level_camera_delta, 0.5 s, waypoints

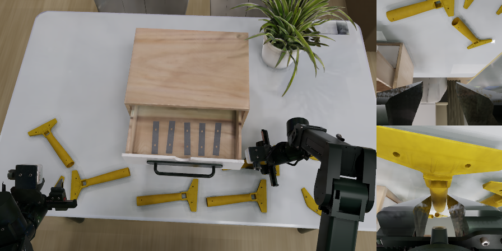R 186 947 273, -69 72 -2, 10 7 -99, 25. L -331 734 162, 1 67 74, -100 -1 2, 44. Camera 969, 0 92 39, 100 1 0

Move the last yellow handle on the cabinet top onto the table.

R499500498499500501487 L500500500500500500501
